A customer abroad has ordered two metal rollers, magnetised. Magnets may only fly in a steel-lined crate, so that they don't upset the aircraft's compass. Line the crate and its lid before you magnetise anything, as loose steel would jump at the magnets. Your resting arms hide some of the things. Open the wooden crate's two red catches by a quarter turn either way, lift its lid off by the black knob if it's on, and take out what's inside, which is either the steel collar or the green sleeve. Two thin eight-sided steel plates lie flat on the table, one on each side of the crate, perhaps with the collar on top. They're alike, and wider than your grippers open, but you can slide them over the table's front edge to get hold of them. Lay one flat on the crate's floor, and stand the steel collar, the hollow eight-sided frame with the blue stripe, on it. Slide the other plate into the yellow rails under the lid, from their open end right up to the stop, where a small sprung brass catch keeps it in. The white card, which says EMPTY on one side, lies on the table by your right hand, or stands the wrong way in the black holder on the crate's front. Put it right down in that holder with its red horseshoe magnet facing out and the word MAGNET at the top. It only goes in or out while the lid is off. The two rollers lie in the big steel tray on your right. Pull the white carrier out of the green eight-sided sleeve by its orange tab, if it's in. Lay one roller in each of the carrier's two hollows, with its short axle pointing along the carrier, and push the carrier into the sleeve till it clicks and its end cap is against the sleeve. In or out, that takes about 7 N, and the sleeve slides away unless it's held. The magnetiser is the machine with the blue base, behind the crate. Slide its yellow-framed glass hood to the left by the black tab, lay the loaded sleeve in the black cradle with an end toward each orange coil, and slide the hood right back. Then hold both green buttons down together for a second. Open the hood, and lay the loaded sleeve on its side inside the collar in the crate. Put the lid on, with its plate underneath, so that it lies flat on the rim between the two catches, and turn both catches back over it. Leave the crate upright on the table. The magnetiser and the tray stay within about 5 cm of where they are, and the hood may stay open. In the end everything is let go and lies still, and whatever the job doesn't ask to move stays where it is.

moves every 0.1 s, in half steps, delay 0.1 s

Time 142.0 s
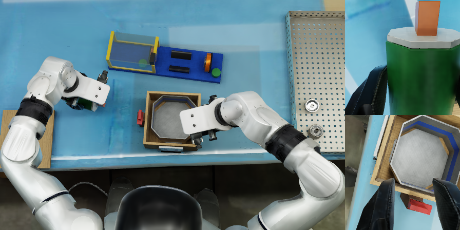C576 R513703296447585501481487597033e562646260 L446722317511599496467500406052e431664275

R492484497494522535500 L549442491499502494490
R492486497493522533500 L559440488499500492490
R492490497494514523500 L543458491
R490490497494514523500 L543458489499500494490
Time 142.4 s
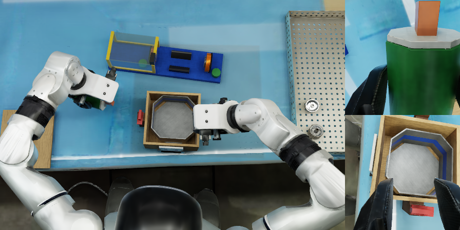C576 R513701296434575507497488599035e566648256 L454714315514599495466500406052e430661275

R492488497495518527500 L551450491499500494490
R493490495494514523500 L544456493
R491488495495514525500 L547460491499500494490
R490486499495518529500 L557456488497502494490e519468508
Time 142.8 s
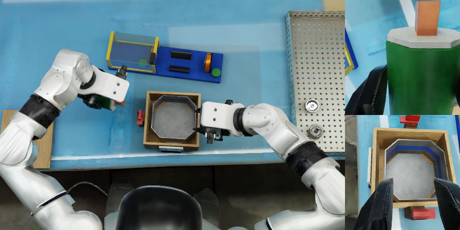C576 R513699297425565514510491599035e568650253 L461707313517598494467500405052e432657275

R492490497496514523500 L547462491499502494490e517468506
R492488497497514524500 L547476487497502494490
R492486497495518529500 L554484482495500494490
R494482499492522535500 L575478482499502492490
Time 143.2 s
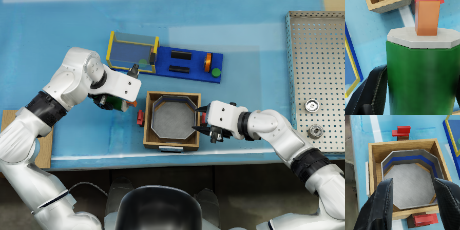C576 R513697298419554523525495597035e570652250 L471702310521597491466499406052e435654277

R492480499492524535500 L581482481499502490490
R492488497495514525500 L579488484499500490490
R491494493497504512500e505512493 L569492489501500492490
R491500493 L557494492501500494490
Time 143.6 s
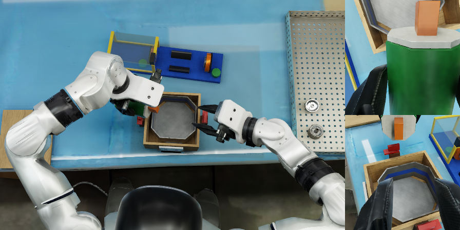C576 R513695299415543531535501594035e572653248 L483701306525596489465498406052e439653279

R491498495 L536492496504500496490
R491498493 L532492499504500496490
R493502493 L532492499504500496490
R493502493 L532490499504502496490
